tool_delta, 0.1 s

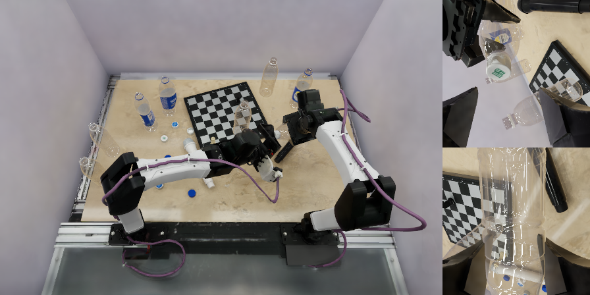R 241 795 495, 8 88 47, 31 42 -85, 55. L 143 747 442, 73 46 50, -40 89 -24, 78. Camera 968, -1 88 47, 100 1 0

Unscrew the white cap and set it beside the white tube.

R501500500500500500460 L518487522502503501501
